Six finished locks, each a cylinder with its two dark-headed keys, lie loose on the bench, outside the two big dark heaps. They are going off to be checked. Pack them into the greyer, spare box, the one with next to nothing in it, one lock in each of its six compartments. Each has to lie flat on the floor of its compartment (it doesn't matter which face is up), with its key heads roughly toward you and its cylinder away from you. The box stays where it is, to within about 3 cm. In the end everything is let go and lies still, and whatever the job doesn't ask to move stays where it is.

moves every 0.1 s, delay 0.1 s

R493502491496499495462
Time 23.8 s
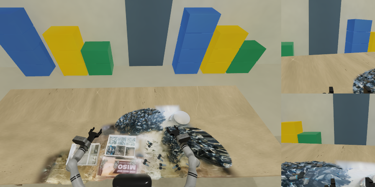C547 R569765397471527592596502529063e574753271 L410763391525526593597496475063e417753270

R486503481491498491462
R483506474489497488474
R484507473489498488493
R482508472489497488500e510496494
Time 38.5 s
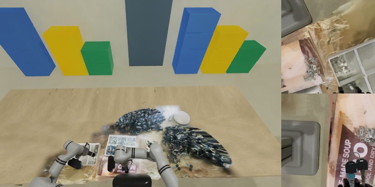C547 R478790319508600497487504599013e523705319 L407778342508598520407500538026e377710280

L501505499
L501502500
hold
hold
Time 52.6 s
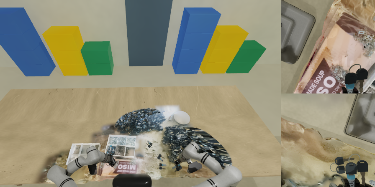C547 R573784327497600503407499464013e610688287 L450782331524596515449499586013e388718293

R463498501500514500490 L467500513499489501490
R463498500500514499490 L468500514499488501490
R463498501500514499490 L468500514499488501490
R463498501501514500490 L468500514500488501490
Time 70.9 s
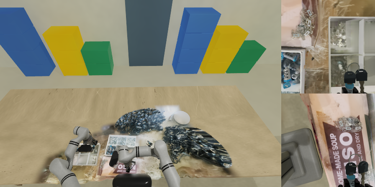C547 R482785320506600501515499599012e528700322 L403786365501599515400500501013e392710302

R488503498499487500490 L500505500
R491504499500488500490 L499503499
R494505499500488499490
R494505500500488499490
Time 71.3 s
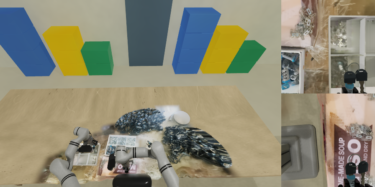C547 R479787319507600500498500600012e525700321 L403787365501599515400501500013e392711302

R496503500500492499490
R498503500500497500490
R499505500
R499506500501498500490
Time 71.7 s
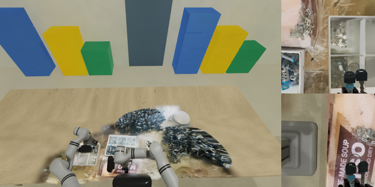C547 R477789319507600501489500599012e523701320 L403787365501599515400501501013e392711302

R500504499
hold
hold
hold
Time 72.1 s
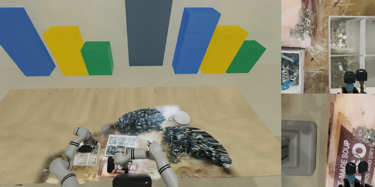C547 R477790319507600502488499599012e523702319 L403787365501599515400501501013e392712302

R500507499 L501505500499499500490
R500514500 L501511499
R500514499 L502514500
R500511500 L500514500
R500508500 L500511500
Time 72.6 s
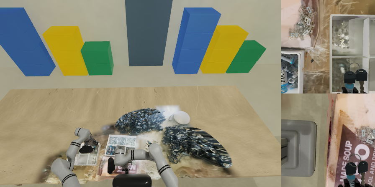C547 R477794319507600502487499599012e523704319 L403792365501599514400501500013e393713302

R500506500 L500509500
R500505500 L500508500
R500505500e499495500 L499508500
R500503500e499494501 L499505500
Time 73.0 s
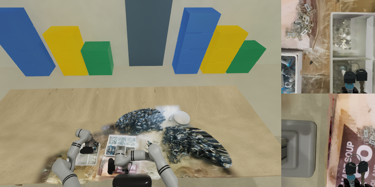C547 R477797319507600501487500599013e523705319 L403796365501599514400501500013e394715302

L500505500
L500507500
L500506499
L499502499
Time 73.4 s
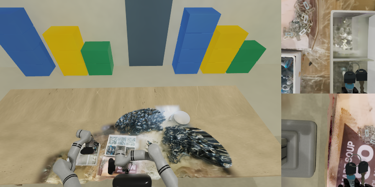C547 R477797319507600501487500599012e522704319 L403798365501599514400501500013e394716302

L499500500
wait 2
R500500501499500500514 L499500500500500501514
R500499501499500500514 L499500500500500501508
R500499500500500500512 L500500500500500501506
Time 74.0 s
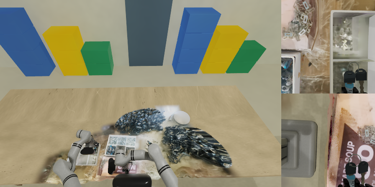C547 R477797319507600501487500599018e523704319 L403798365500599514400500500017e394716302

hold
R500488501500497500500 L501488500
R500477502500495500500 L500477500
R503473506500488501500 L502469500500505500505
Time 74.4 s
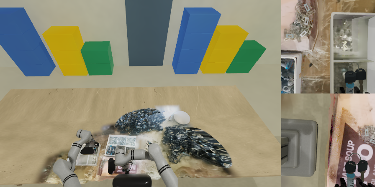C547 R477793319507600500484501599025e524702320 L404794365500599513400500500021e394714302

R507476511500482501500 L505468497499509500505
R512481517501482500500e514484507 L512473493499512501500
R514486519501482500500 L517477489500513501500
R516490521500482501500 L522484485500513501500
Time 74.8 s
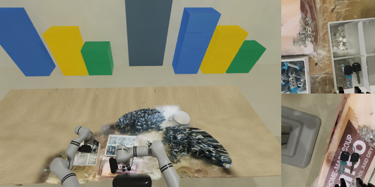C547 R480786324506600503461500592025e527697322 L408784363501599512401500514025e393710303

R516494522500482501500 L522489483499513501500
R517496522500482500500 L525494482499513500500
R517498522500482500500 L525496482499513500500
R518499522500483500500 L525499481499513501500
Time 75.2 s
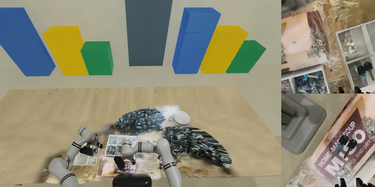C547 R486783332505600504436500577025e534695324 L418780356503599511406499533025e392710302

R518500523501483500500 L527501481499513501500
R518500523501482500500 L528501481499513500500
R518500522500482500500 L527500482500513500500
R518500522500483500500 L527500482500513500500
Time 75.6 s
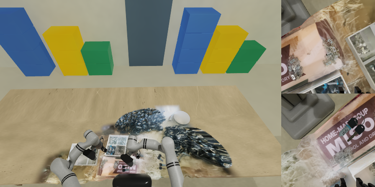C547 R494783343503600506415499552025e542694326 L430780348505599510414499552025e394712303

R518501522501483500500 L528500482499514500500
R518501523501483500500 L528500482499514500500
R518501523501483500500 L528500482500514500500
R518500523501483499500 L527500481500513500500
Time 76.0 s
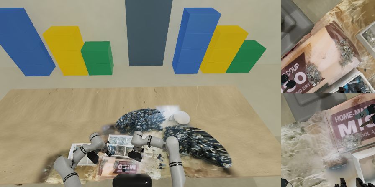C547 R499783351502600508405499530025e547694326 L440780342507599508425500566025e396713305

R518500522501483499500 L527500482500513500500
R518501522501482499500 L528500482500514500500
R518501522501482499500 L528500482500514499500
R518501522501483500500 L528500482500514499500
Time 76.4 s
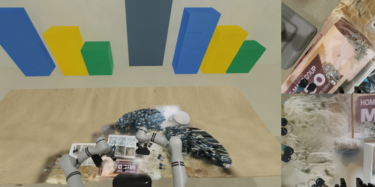C547 R506783360501599510400501502025e552694327 L452780335508599507439500579025e401714308

R518501521501483500500 L527500482500514500500
R518501521501483499500 L528500481500514500500
R516501521501483499500 L528500481501513499500
R516501521501483499500 L528501482501513499500
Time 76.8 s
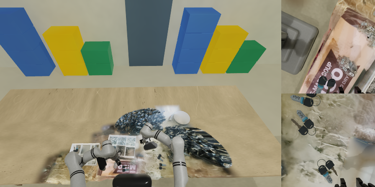C547 R512783369499599512404503474025e555695326 L463780328510599505455500589025e407715311

R515502518501484499500 L526501484500513499500
R509502511501491500500 L517500490500509500500
R507503508501491500500 L514501491501508500500
R507503509501488500500 L513502491501508499500
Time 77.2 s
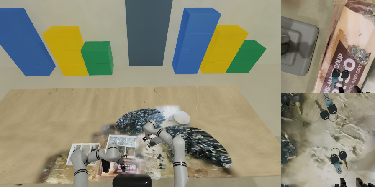C547 R517784375498599514411505454025e556695326 L472780323512599504469500595025e414716314

R508503509500490500500 L513502491500508499500
R505504507500490499500 L511503494500508499500
R503505504501489499500 L509504495501508499500
R502505503501490500500e503508499 L507504496501507500500
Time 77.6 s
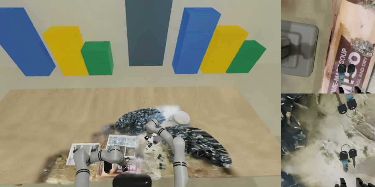C547 R519785379497599515422507438025e556697326 L476782320513599503482500598025e417717315

R504504503500493500500 L505503497500506500500
R504507500500497499500 L504504499
R501508499 L502506499
R500509499500499500500 L501507499
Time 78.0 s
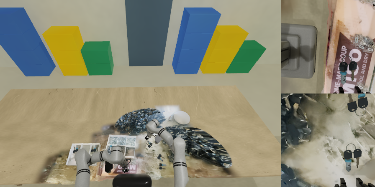C547 R520787380496599516426508433025e557699326 L478783319513599502487500599025e418717315

R501506499 L500504499
R502503499
hold
hold
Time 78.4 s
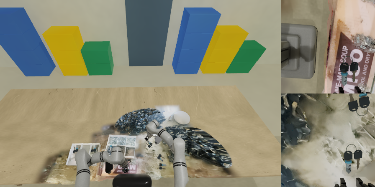C547 R520788380496599516426508433025e557700326 L478784319513599502487500599025e417719314

hold
R503510497498500499500 L500509499500501499500
R505519494 L499518498500502499500
R502515494 L498514498
R502513496498500499500 L499511498500501500500
R501513499 L500512499
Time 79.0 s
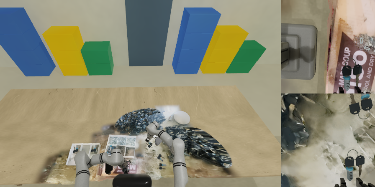C547 R522794379498599513426507433025e556703326 L477790318514599502490499599025e416722312

R499513498498500500500 L500512499500502500500
R497510499 L500510500
R498508499 L500508500
R497507500 L500507500
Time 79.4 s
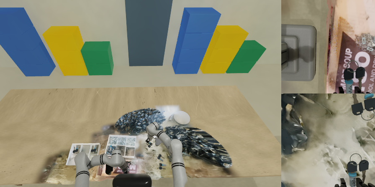C547 R522798378498599512426506433025e554705325 L477794318514599502491499600025e415723311

R500506500 L500505500
R500507499 L500506500
R500508499 L500507500
R501507499 L500506500
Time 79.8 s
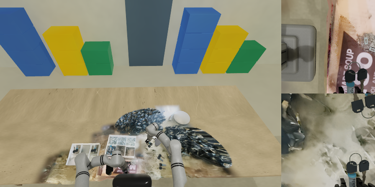C547 R522801378498599512426506433025e553706325 L477796318514599502491499600025e415725310

R501504499500500499475 L500503500500500500475
R501502500500500499475 L500501500500500500475
R500500500500500500486 L500500500500500500486
R499500500500500500488 L500500500500500500489
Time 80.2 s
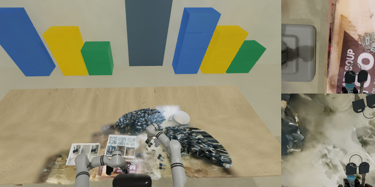C547 R522802378498599512426507433013e552707325 L478797318514599502491499600012e415725310

R499500499500500500489 L500500500500500500489
R500500499500500500489 L500500500500500500489
hold
hold
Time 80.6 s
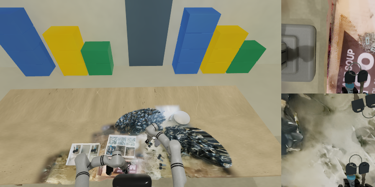C547 R522802378498599512426507433013e552707325 L478797318514599502491499600012e415725310

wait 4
R500491500500502500490 L499488500499498500490
R500482500499505500490 L498476500499496500490
R498476500499510501490 L490471505500493501490
R493474499500514502490 L482472507501490501490
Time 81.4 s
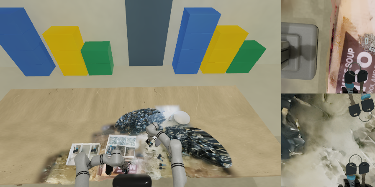C547 R523797377499599511420506440013e553704326 L477790318514599501485501599012e414722311

R491476495499515501490 L473478509501489502490
R490477493499515501490 L469484509500489502490
R486480489499514501490 L465490509500489501490
R486482487499514501490 L465493510500489501490
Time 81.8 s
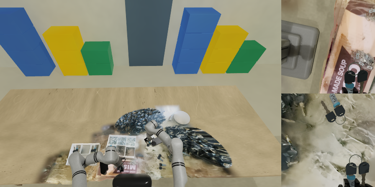C547 R520790374500600509409504458013e554700326 L467783320513599503472501596012e408718310

R485486485500515501490 L463497510500488501490
R484488484500515501490 L464498509500488501490
R485491483499514500490 L464499509500488501490
R484492483499514500490 L465499509500488501490
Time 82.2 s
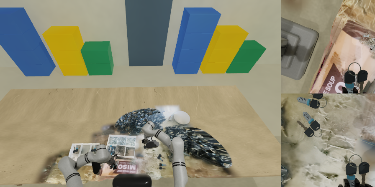C547 R515785367502600507401503484013e554697326 L451782324511599505455501589012e396717303

R482495482499514500490 L465500509500488501490
R482496481499514500490 L464500509500489501490
R483497481500514500490 L464500510500488500490
R483498481500514500490 L464499509500488500490
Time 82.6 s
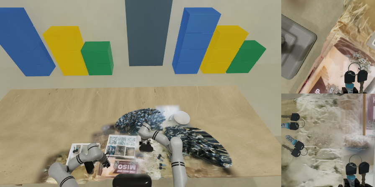C547 R510784360503600505400503505013e552697326 L439782327509599506443501582012e389715297

R483499482500514500490 L465499509500488501490
R483499482500514500490 L465499509500488501490
R484498481499514500490 L465499509501488501490
R484498481499514500490e488506499 L464500509501488500490
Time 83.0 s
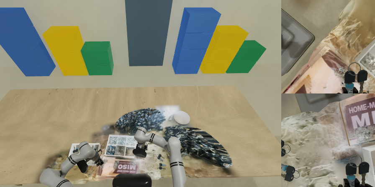C547 R505784352504600504404503528013e549697326 L425782330508599507431500572012e383714289

R483498480500514500490e487506499 L464500510500489500490
R483500480500514499490 L464499509500488501490
R484499481500514499490 L466498509501488501490
R483498481500514500490 L465499509501489500490
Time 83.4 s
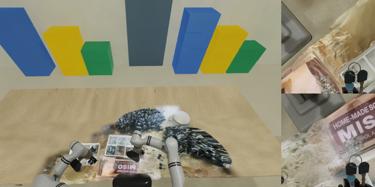C547 R499784344506600502415504552013e544699326 L410782333506599508419500558012e379712283

R483498480499514500490 L464499510501488500490
R482498480499514499490 L464499509501488501490
R482499480500515499490 L465498509501489501490
R483499480500514499490 L465498509501488500490
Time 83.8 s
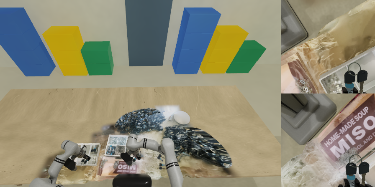C547 R494784337507600500428505569013e539699325 L397782336505599510411500546012e377710279

R484499480500514499490 L465498510501488500490
R483499479500514499490 L465499510501489500490
R483500479500514499490 L465498510501489500490
R483500480500515499490 L465498511501489501490
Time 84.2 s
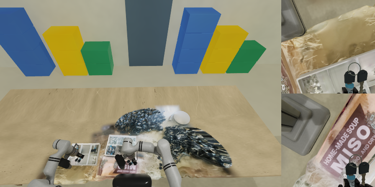C547 R488784329508600499446506584013e533700324 L383783339504599511405500531012e376709278

R485501482500515499490 L466499511502489501490
R487502484500513499490 L469500510502489500490
R491502489500507499490 L479499507501493500490
R493502492500507499490 L484501507501494500490
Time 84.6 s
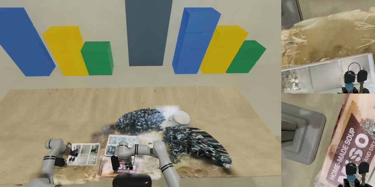C547 R483785322510599497465506594013e527701322 L370783341502599512401500516012e377707280

R493502493500510499490 L484503507501493500490
R493502492500509499490 L484504506501494500490
R495501494500504500490 L493502505501497500490
R497502496500504500490 L496504504501496500490
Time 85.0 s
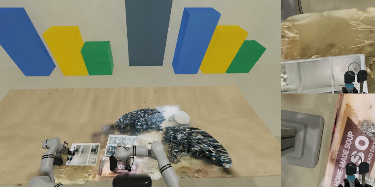C547 R482786320510599496477507597013e525701321 L365785343501599513400500508012e377707281

R497504498500507500490 L497507503501494500490
R497505498500507499490 L497507502501494500490
R498504498500506499490 L497506501501496500490
R498504498 L498506501
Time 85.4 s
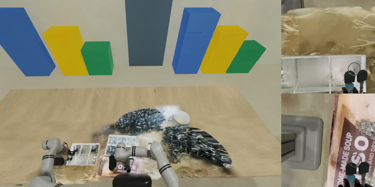C547 R481788319511599494487507599013e524702320 L363788344500599514400500501012e377709281

R498505500 L499507501
R498506500 L500507501500499500490
R499503500 L500504501
R499501499
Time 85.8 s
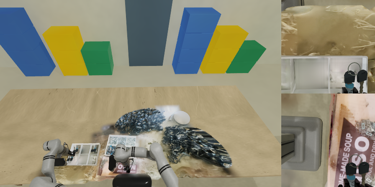C547 R481790319511599495487507599013e524703320 L363790343500599514400500499012e378710281

L500499502
L500499502
L500499502
hold
hold
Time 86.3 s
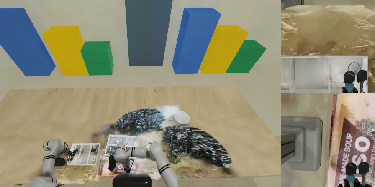C547 R481790319511599495487507599013e523703319 L363790344500599514400500499012e378710282

hold
R499507500 L499504501
R499513500 L498509501
R501514500 L499513500
R501511500 L500513500
R500508501 L501511500
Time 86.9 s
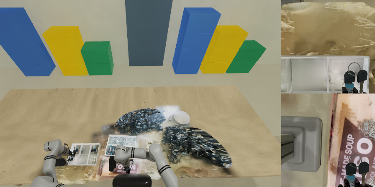C547 R481794319511599495487507599013e523705319 L362794344500599515400500499012e379711282

R500507500 L501509499
R500506500 L500508499
R501506500e501496501 L500509499
R501504500e501494502 L500506499
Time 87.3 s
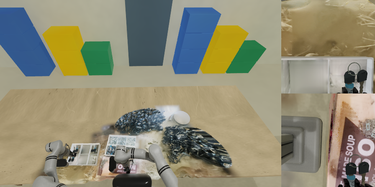C547 R481797319511599494487507599013e523706319 L362797344500599515400500499012e379713282

L500505499
L499506499
L500506499
L501503499
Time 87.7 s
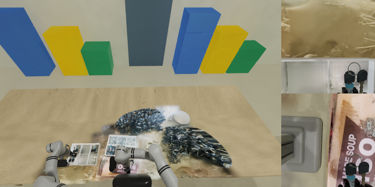C547 R481797319511599494487507599013e523705319 L362799344500599515400500499012e380714282

hold
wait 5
R500499501501500500514 L500500500500500501514
R500499501501500500514 L500500500500500501509
R500499500500500500512 L500500500500500500506
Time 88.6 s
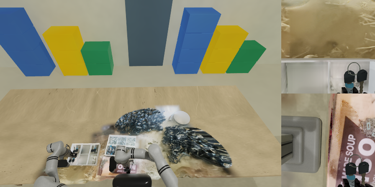C547 R481797319511599495487506599023e523705319 L363800344499599515400499499021e380714282

hold
R500491500 L500487500
R500483500 L500475501
R504478500 L501467500500504501505
